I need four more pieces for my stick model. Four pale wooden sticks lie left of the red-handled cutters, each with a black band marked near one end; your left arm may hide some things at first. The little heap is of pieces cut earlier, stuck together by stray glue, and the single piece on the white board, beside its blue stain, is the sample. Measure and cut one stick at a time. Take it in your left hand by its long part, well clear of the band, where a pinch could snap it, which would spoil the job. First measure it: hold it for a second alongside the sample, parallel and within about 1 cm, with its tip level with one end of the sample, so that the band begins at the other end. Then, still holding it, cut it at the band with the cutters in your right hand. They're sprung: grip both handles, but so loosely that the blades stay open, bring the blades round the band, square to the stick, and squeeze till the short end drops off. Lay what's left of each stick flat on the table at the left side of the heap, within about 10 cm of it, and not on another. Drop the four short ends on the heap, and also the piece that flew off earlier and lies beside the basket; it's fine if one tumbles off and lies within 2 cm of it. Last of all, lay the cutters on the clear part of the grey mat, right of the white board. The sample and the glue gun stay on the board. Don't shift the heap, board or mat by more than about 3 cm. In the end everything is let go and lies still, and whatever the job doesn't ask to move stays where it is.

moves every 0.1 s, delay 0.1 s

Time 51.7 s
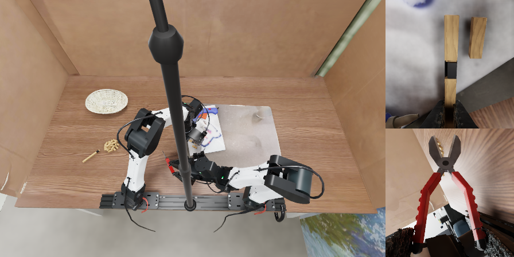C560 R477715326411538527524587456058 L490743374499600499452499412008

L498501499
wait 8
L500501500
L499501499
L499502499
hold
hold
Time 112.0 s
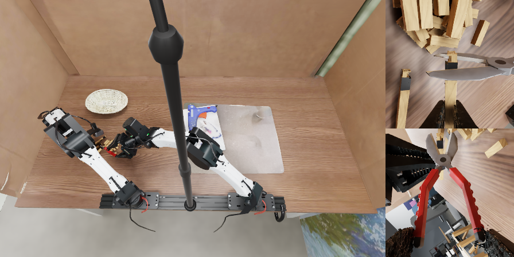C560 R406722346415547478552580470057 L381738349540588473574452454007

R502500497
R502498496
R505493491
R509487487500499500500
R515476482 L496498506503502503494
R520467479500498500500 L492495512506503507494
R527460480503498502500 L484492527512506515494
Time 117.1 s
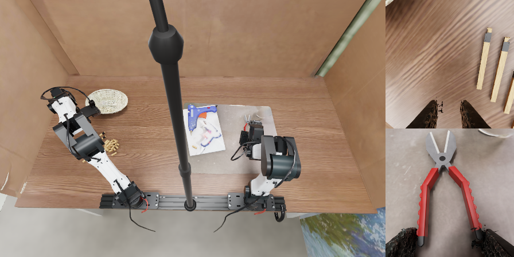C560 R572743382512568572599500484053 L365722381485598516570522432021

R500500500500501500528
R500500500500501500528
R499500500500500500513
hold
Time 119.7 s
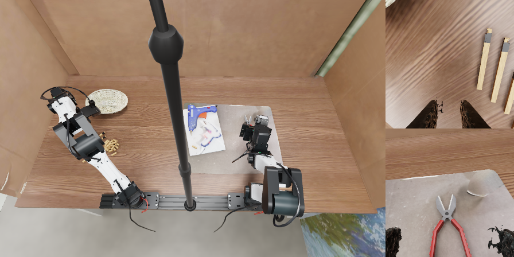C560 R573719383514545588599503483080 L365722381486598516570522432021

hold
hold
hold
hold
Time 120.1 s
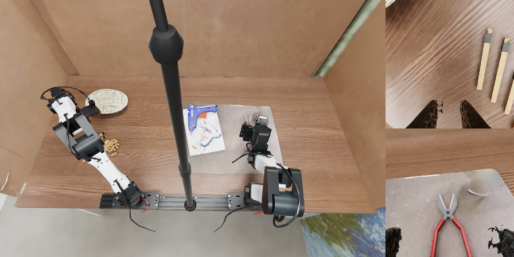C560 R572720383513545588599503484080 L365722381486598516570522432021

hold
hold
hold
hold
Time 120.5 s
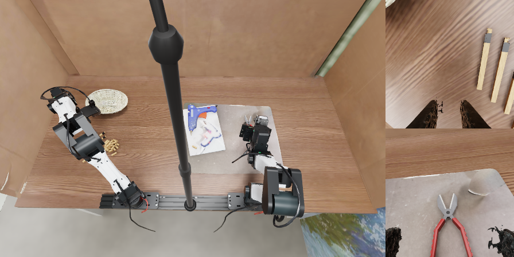C560 R572720383513545588599503484080 L365722381486598516570522432021

hold
hold
hold
hold
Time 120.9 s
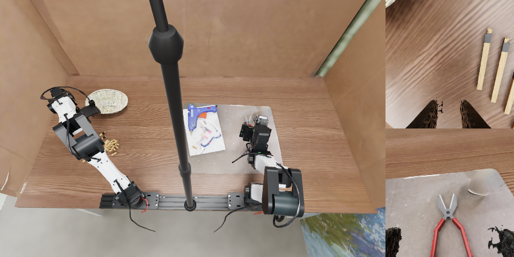C560 R572720383513545588599503484080 L365722381486598516570522432021

hold
hold
hold
hold
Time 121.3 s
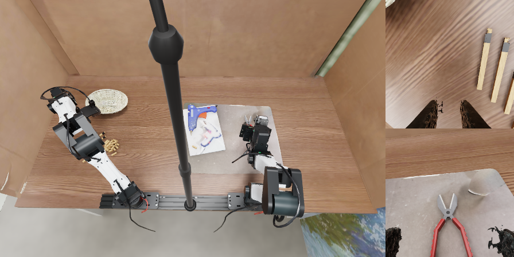C560 R572720383513545588599503484080 L365722381486598516570522432021

done
